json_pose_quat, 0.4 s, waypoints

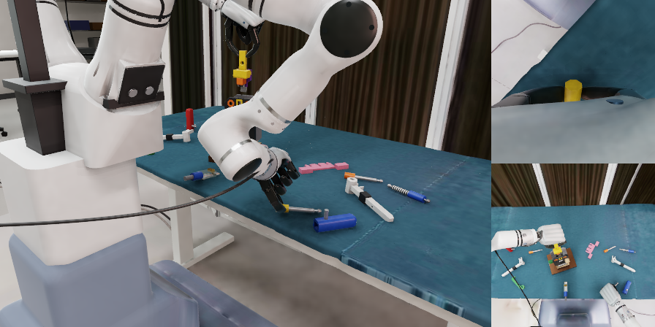R 262 -230 12, 12 -14 -98, 74 67 0, 16, tips -9 100 116, -25 113 146, -24 69 86, -40 74 73, -55 78 62. L 456 55 295, -2 3 -100, 29 -96 -3, 17, tips -13 97 116, 3 116 149, 10 72 83, 28 75 80, 45 79 71. Camera -314 -648 377, 70 63 -35, 67 -74 0
{"right": {"position": [0.262, -0.230, 0.012], "rotation": [0.085, 0.402, 0.911, -0.040], "gripper": 0.016, "thumb": [-0.009, 0.100, 0.116], "index": [-0.025, 0.113, 0.146], "middle": [-0.024, 0.069, 0.086], "ring": [-0.040, 0.074, 0.073], "little": [-0.055, 0.078, 0.062]}, "left": {"position": [0.456, 0.055, 0.295], "rotation": [0.014, -0.989, -0.148, 0.009], "gripper": 0.017, "thumb": [-0.013, 0.097, 0.116], "index": [0.003, 0.116, 0.149], "middle": [0.010, 0.072, 0.083], "ring": [0.028, 0.075, 0.080], "little": [0.045, 0.079, 0.071]}}

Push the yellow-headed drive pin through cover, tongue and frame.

{"right": {"position": [0.276, -0.228, 0.044], "rotation": [0.105, 0.399, 0.909, -0.063], "gripper": 0.000, "index": [-0.025, 0.114, 0.146]}, "left": {"rotation": [0.015, -0.989, -0.149, 0.009], "gripper": 0.000}}
